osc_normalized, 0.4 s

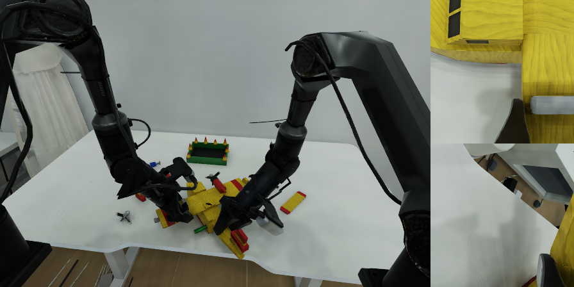R 180 -39 43, -40 58 -71, -41 58 71, 30. L 220 68 61, 29 -41 -87, -81 -58 1, 60. Camera -175 -57 511, 85 9 -52, 11 -99 0

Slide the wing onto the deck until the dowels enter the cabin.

[0.000, 0.000, 0.000, 0.000, 0.000, 0.000, 1.00, 0.003, 0.002, -0.001, -0.007, 0.009, 0.003, -0.43]
